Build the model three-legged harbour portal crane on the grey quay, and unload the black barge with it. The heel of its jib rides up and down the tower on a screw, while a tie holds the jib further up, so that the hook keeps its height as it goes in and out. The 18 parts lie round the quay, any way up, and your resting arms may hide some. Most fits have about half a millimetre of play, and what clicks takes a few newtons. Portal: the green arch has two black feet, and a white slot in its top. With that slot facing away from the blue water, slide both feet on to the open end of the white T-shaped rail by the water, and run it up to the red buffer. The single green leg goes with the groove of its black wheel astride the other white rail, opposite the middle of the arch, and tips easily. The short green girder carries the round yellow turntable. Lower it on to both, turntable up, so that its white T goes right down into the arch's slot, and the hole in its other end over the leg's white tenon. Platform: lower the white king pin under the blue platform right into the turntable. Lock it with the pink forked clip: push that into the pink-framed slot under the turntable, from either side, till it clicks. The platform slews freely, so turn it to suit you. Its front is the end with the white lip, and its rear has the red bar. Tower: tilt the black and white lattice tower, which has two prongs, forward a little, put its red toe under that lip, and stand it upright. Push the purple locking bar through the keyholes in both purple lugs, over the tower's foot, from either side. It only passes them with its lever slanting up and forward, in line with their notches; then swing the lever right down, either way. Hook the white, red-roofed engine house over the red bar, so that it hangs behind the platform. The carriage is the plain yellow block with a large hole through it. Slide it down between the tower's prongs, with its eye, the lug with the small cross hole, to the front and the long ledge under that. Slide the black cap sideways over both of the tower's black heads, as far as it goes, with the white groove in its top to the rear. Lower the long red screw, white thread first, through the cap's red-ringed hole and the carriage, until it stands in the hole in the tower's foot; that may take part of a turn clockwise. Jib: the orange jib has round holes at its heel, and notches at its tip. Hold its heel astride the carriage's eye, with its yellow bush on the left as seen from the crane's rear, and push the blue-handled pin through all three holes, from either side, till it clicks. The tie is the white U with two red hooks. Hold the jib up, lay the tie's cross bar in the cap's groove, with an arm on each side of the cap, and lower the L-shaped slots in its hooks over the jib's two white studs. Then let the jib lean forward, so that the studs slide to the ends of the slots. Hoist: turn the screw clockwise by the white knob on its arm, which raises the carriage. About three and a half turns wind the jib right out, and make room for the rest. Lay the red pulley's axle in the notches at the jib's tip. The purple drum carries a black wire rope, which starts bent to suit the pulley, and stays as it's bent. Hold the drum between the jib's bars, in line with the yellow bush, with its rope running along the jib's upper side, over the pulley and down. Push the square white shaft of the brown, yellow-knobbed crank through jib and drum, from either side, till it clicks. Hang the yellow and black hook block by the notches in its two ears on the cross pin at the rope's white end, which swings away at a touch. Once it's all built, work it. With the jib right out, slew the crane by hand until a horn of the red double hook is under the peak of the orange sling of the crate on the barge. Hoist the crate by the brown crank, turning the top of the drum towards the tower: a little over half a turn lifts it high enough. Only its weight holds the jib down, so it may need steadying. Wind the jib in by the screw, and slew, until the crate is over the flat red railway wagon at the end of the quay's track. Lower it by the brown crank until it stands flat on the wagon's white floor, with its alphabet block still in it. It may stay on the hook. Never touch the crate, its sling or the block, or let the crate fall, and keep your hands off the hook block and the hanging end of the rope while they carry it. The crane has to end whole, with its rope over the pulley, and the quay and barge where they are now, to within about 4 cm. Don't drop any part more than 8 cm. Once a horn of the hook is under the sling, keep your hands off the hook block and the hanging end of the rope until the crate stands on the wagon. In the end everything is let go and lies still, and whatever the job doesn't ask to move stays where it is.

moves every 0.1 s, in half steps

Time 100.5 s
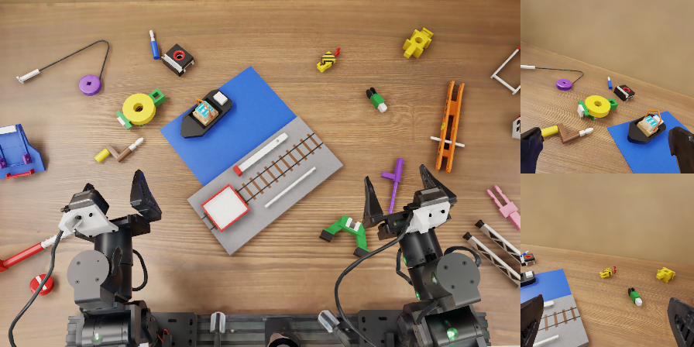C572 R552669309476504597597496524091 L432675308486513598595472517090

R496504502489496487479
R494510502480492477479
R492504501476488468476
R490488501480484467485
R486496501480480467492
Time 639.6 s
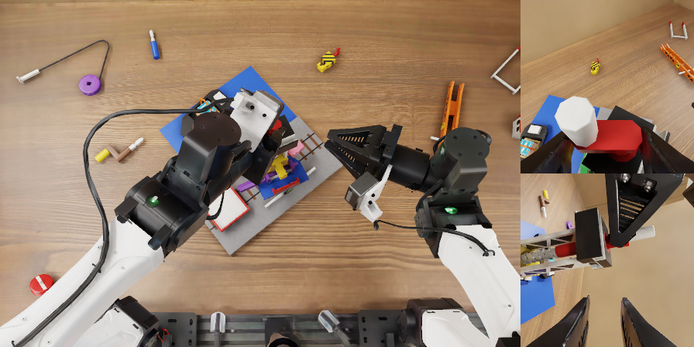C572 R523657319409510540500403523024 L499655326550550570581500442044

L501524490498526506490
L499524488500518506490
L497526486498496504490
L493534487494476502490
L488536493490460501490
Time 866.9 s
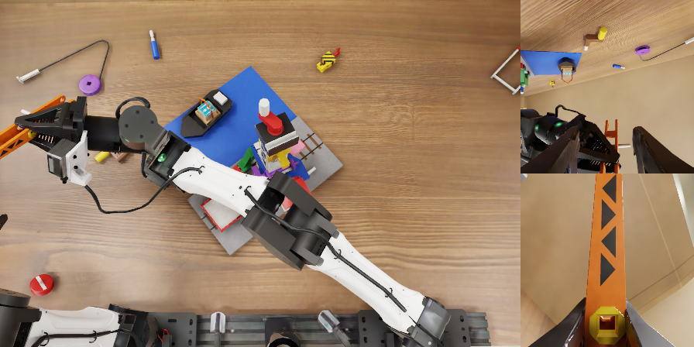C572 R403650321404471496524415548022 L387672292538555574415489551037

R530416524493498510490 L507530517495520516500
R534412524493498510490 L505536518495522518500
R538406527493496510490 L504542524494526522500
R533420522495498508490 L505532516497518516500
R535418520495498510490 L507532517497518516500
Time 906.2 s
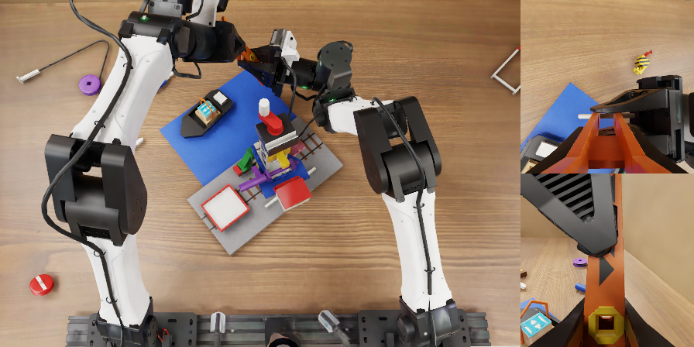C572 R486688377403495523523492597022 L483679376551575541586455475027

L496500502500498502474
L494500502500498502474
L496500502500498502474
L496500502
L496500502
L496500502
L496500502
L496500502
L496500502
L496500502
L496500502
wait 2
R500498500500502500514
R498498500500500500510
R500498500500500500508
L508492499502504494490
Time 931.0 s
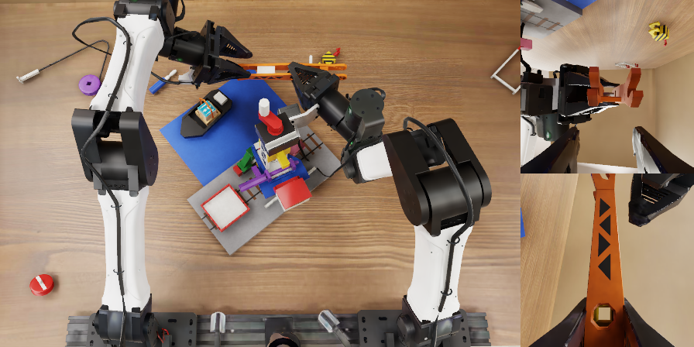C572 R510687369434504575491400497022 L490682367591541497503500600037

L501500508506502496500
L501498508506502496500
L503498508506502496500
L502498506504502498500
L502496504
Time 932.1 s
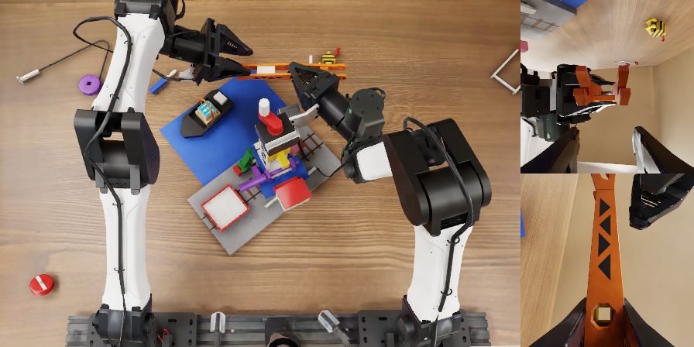C572 R510687369434504575491400497022 L490682369591540497505495600037

L512464507544514497500
L512456505550516498500
L510444501552518498500
L508434501556518498500
L510422501560518498500
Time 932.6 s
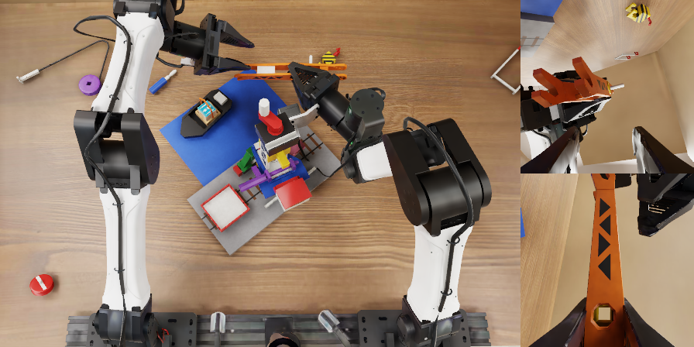C572 R510687369434504575491400497022 L490680371592539499513470594037

L510416501562516498500
L506408502566516499500
L500406498564516501500
L496422498562516502500
L494432502562516502500
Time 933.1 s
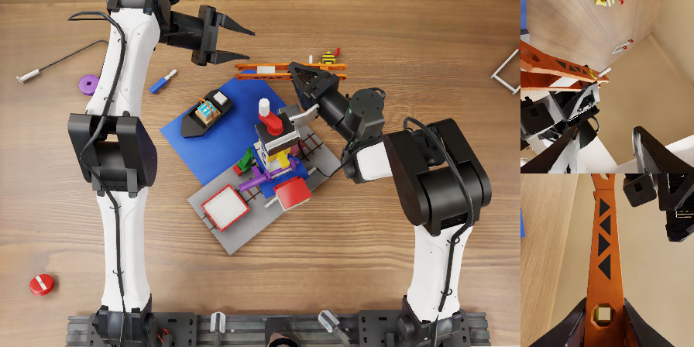C572 R510687369434504575491400497022 L490673373592539503522442578037

L492436503564516503500
L486434505568516505500
L475438508570514505500
L469444510570514507500
L463456507568512509500
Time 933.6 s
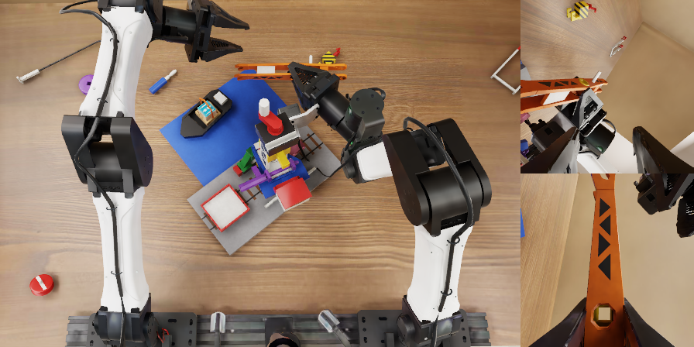C572 R510687369434504575491400497022 L487671376592538508529419552037

L461470507565512511500
L455484507561512512500
L451494511561512512500
L445504512563512514500
L439514510561512516500
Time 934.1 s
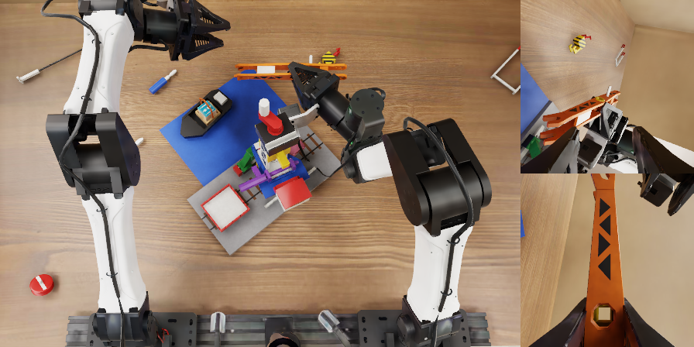C572 R510687369434504575491400497022 L477674380591539516535409520037

L437520508559512520495
L437524508561512520495
L438534504559512522500
L438538500556512524500
L438534498556512526500
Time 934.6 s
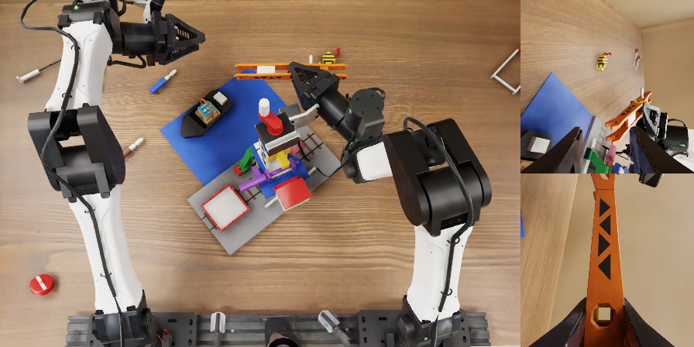C572 R510687369434504575491400497022 L464684382589540523544411488032

L438530498558512528500
L438530496556514528500
L438526492556514530500
L436528492558514530500
L439536488554514532500
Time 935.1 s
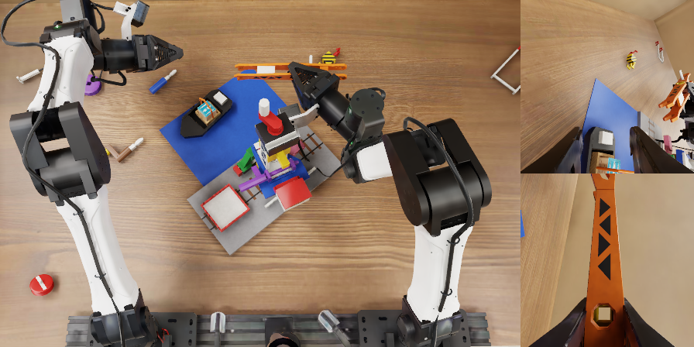C572 R510687369434504575491400497022 L451694381585544531553426459032

L439530486554516532500
L439528484554516532500
L441532482554516534500
L441536478552516534500
L444534476552518536500
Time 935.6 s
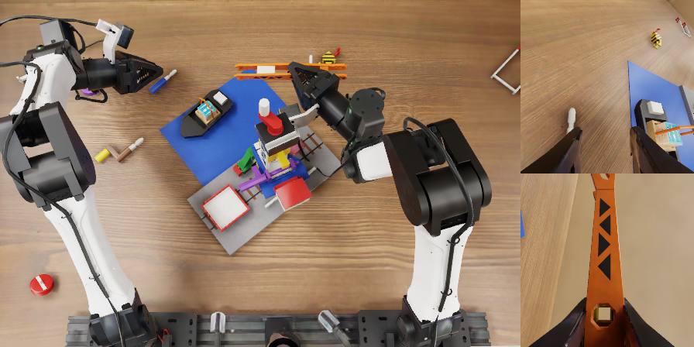C572 R510687369434504575491400497022 L438703378580546538559451436032

L444530476552518536500
L463516481538514529500
L467516482534512526500
L471514482532512526500
L471516480528512524500
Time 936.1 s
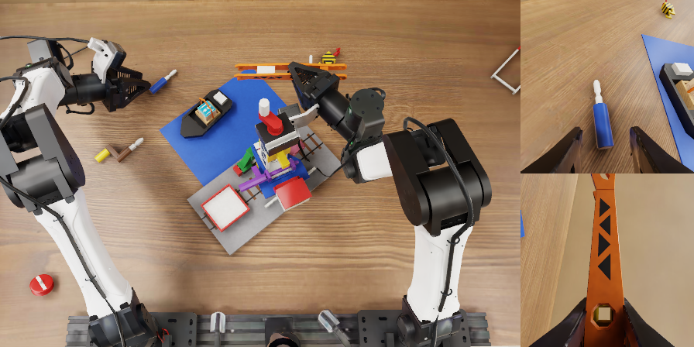C572 R510687369434504575491400497022 L430710375577548542558475423032

L475504484523508520500
L479504486521508518500
L485506485517508517500
L485506485517506517500
L485508485515504515500
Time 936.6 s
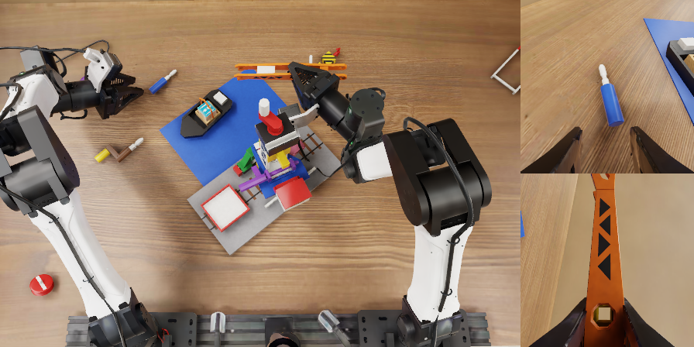C572 R510687369434504575491400497022 L426712373575549544556488418032

L485504485511504513500
L485500487511504513500
L485498489513504513500
L491500487509504513500
L495498490507502511500
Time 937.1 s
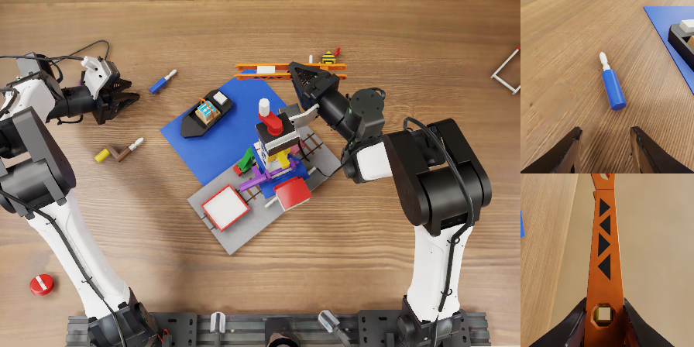C572 R510687369434504575491400497022 L424714372574550546555496416032

L499496492503502508500
L498492494502500506500
L498490494
L498490494
L498490494
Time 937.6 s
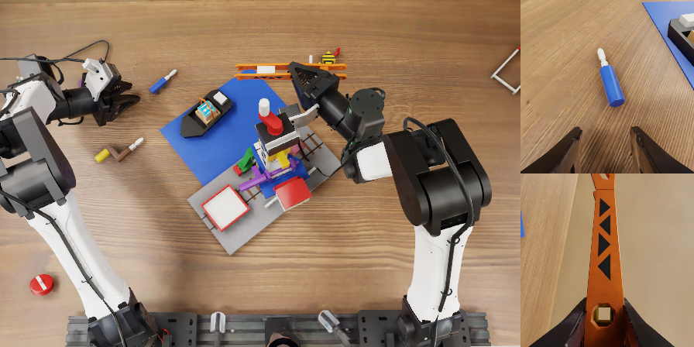C572 R510687369434504575491400497022 L424715371574551545554496416032

L498488496
L496482500504500504500
L496480504506500504500
L498486504
L500494502
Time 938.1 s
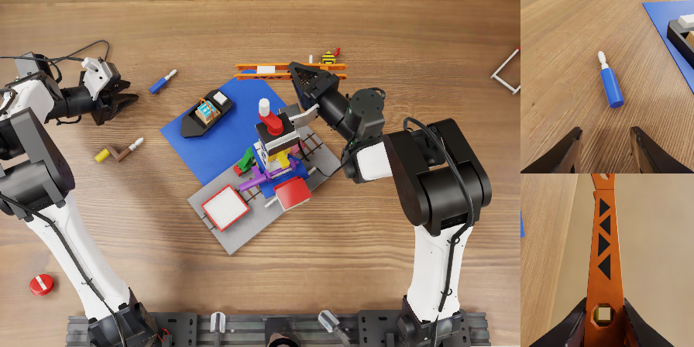C572 R510687369434504575491400497022 L423713371572551546554499416032

hold
L500504498
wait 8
L510508499498488498500
L516512497498480498500
L523510490490474493500
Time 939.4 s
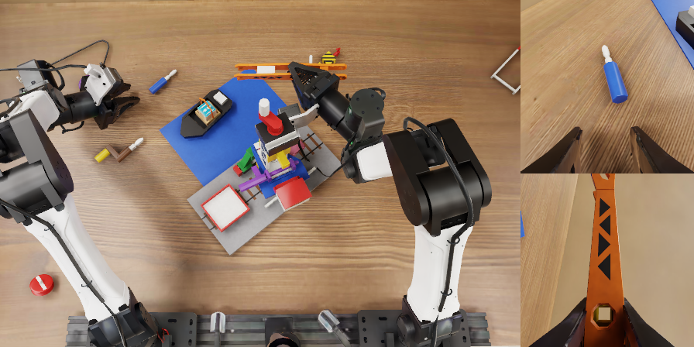C572 R510687369434504575491400497022 L423716371568551553559505419032

L519496489489474491500
L523490490489476489500
L525488490489478489500
L525490490491478487500
L521492491491480489500
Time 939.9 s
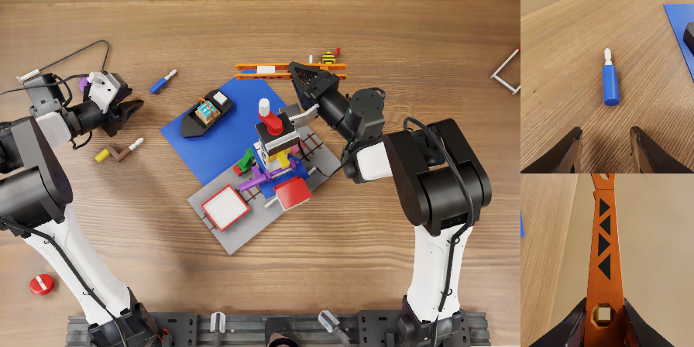C572 R510687369434504575491400497022 L425715368561548562570503429032

L516494495489486489500
L512496501490492493500
L510494505496496498500
L510492507
L512492505
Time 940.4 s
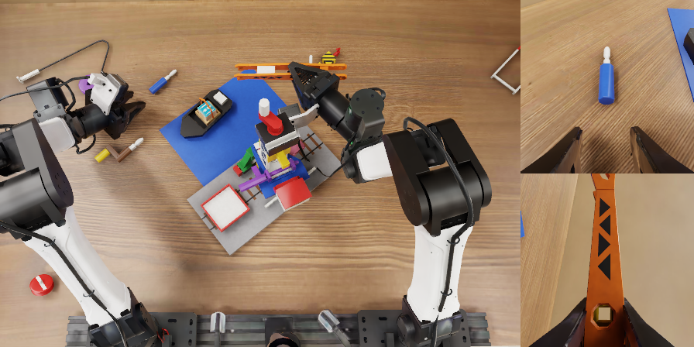C572 R510687369434504575491400497022 L426715367560549563574498432032

L510492505
L504496502
hold
hold
hold
L509506513
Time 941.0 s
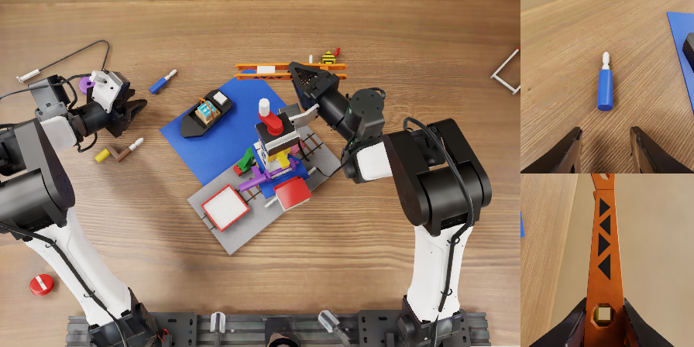C572 R510687369434504575491400497022 L427714368560549564574498432032

L517510521498502502500
L517512519
L512514523
L504518524
L504522524
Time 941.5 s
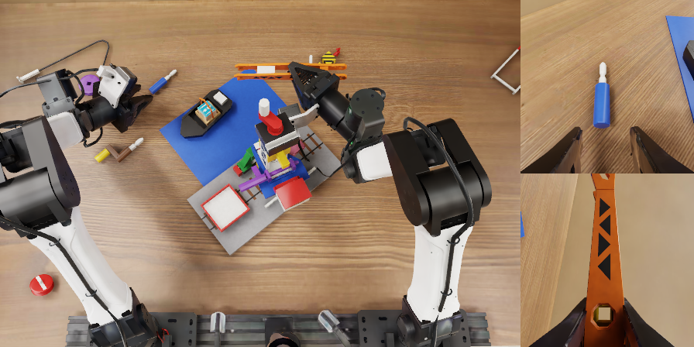C572 R510687369434504575491400497022 L430713371560550563573500431032

L506528523
L509534521
L509536519
L507536521
L507534521
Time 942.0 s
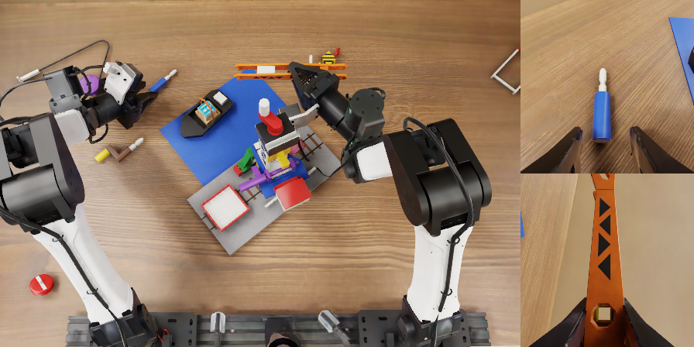C572 R510687369434504575491400497022 L433714373560550563573500431032

L503532516
L501530512
L497528512
L497526510
L497526510
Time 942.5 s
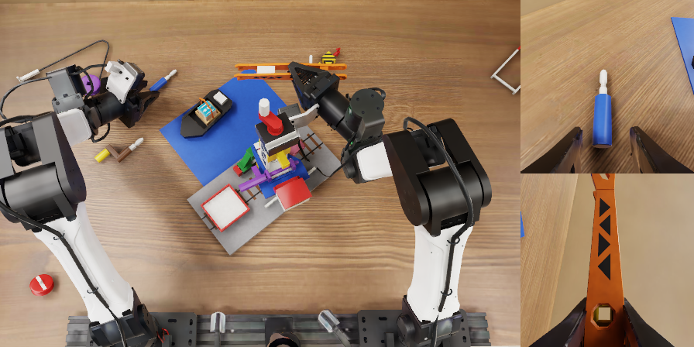C572 R510687369434504575491400497022 L433715374559550563573499432032

L497526510
L500524506
L500512504
L500504502
hold
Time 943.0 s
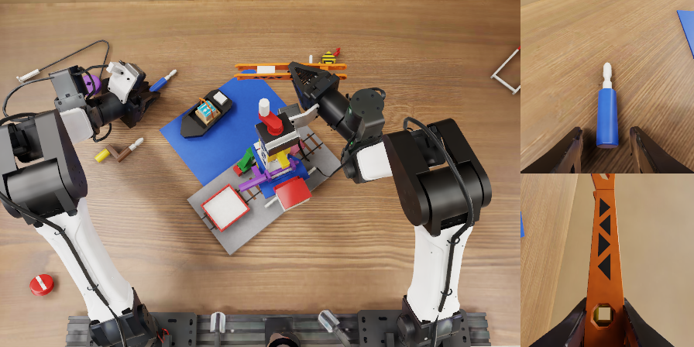C572 R510687369434504575491400497022 L433718375560550563573498432032

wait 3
L500500500500500502468
L500500500500500502468
L500500500500500502487
L500502500500500502487
L500502500500500502487
L498484500
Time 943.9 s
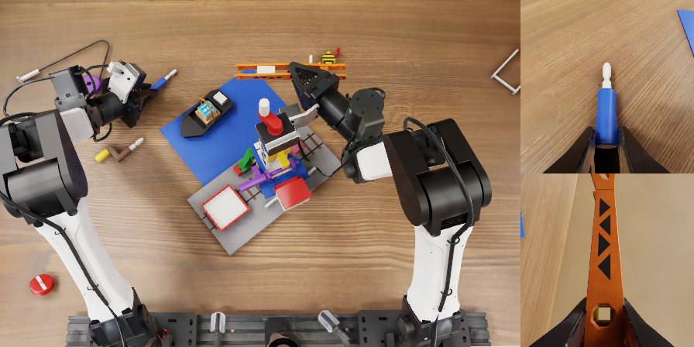C572 R510687369434504575491400497022 L433718375560550562573498432014

L500466498
L500450498
L498434498
L498434504508500503490
L497436510512500503490
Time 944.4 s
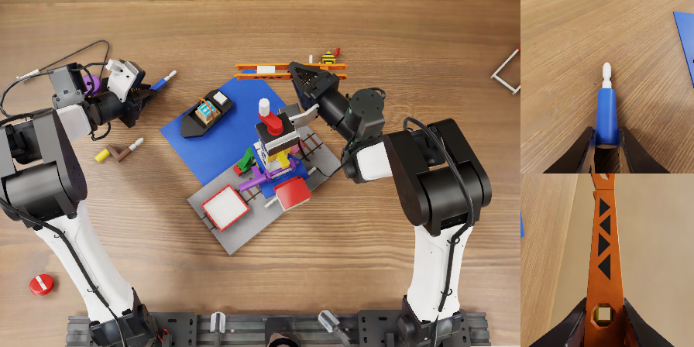C572 R510687369434504575491400497022 L433716374560553560573495432014

L497446510512500503490
L497452508510502503490
L497452508510502503490
L497450508510502503490
L497456508510502501490
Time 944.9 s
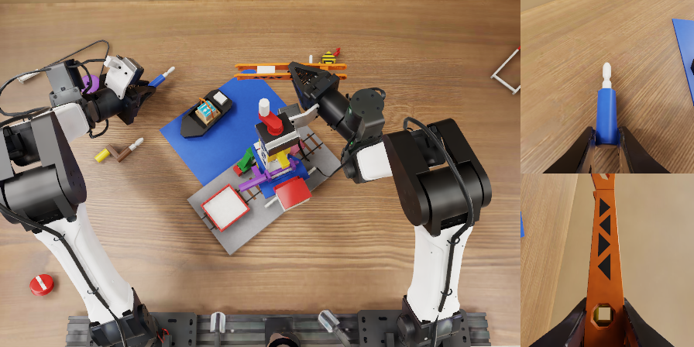C572 R510687369434504575491400497022 L433712374559552562574497432014

L500470506508502501490
L502490500
L502500496
L502500496
hold
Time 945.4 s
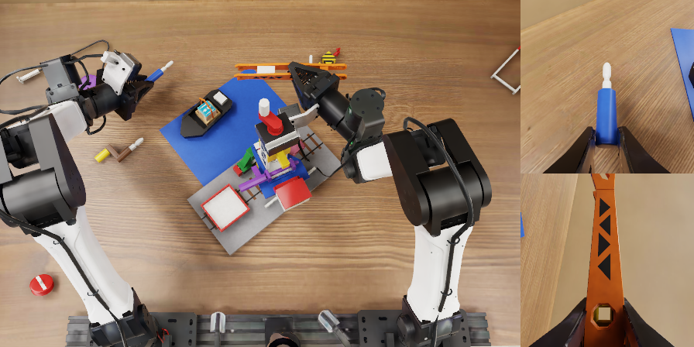C572 R510687369434504575491400497022 L433710375559551563573499432014

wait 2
L500504498
L498504498
L498504498
L500504498
L500504498
R496490500493496510490 L521490481490504495490
R490480501489494519490 L541476463485508489490
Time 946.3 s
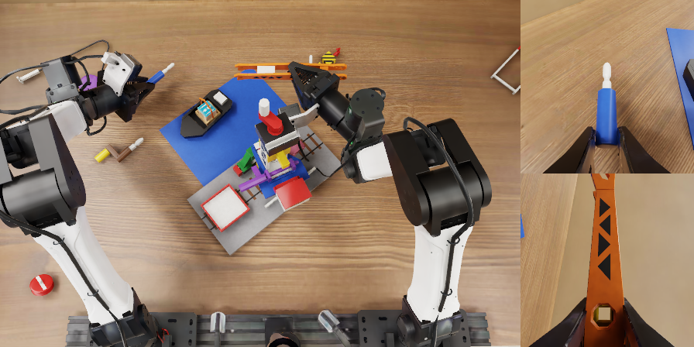C572 R510686369433504575493400498022 L434709373561552560572495431014

R486472503486492525490 L555460456483512487490
R484464505484492529490 L566452450485516485490
R484462505484490533490 L568456447483516485490
R484462503484490533490 L564464444481516485490
R482464503482490533490 L560464440481516485490
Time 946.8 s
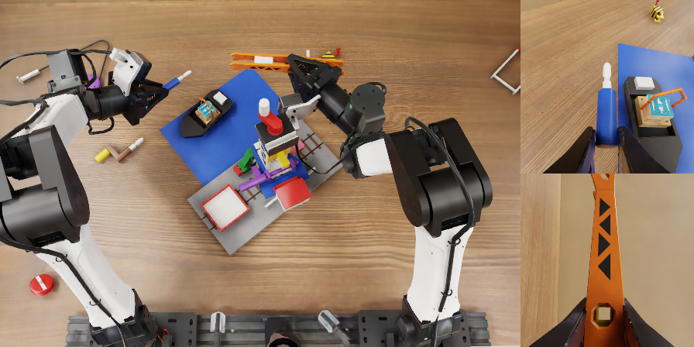C572 R509681370431499573510401508022 L445700364571553547565479427014

R480464501480488533490 L559462438481516485490
R480462501482488533490 L557462438483514485490
R478460498482486533490 L557464436483514485490
R476460498482486533490 L559468430481514483490
R476460496482486531490 L557472432479514482490
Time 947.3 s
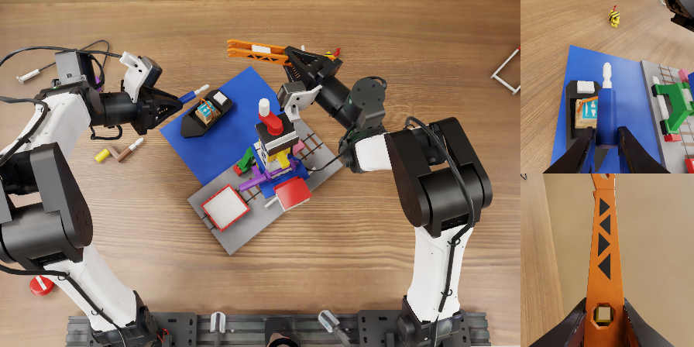C572 R507676371428494570528406521022 L455691351579551534556462426014

R476460496482486531490 L557474430479514482490
R476458496482484533490 L557474428479514482490
R478458496482484531490 L555476428479514482490
R478460496480484531490 L553478426477512482490
R478462494480484531490 L552480423477512480490
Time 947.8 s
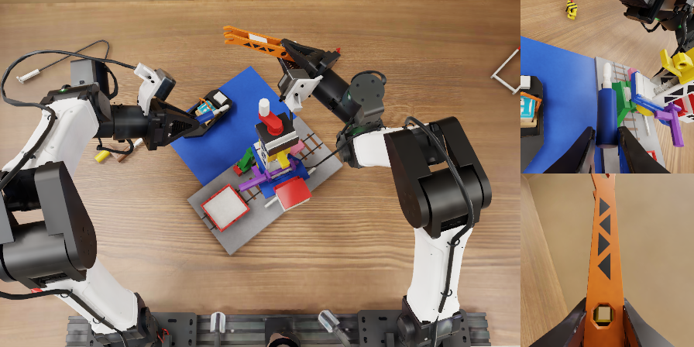C572 R504671372426488566543416534022 L466685338586546520545446429014

R478458494482484531490 L550480423475512480490
R478458492480482531490 L548478423475512480490
R478458492480482531490 L548474423475512480490
R478458492480482529490 L543474427477510482490
R476454492478480531490 L529484452487506487490
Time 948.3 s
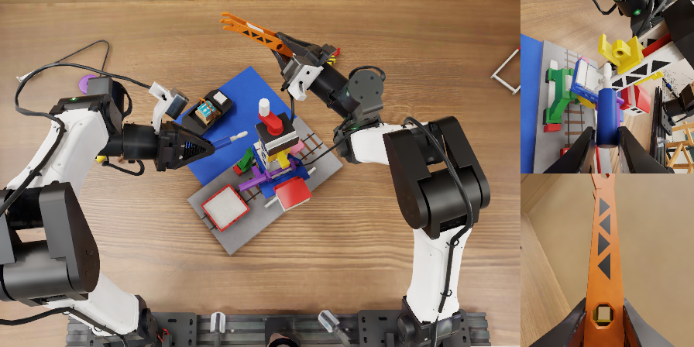C572 R502665371423483561554430548022 L474679323592539507534431436014

R476450492474476534490 L516496475493504491490
R475446490471474538490 L509504487494502496490
R475444488469472538490 L507508488494502498490
R475446486467470538490 L507508488494502498490
R475446486467470536490 L507508488494502498490
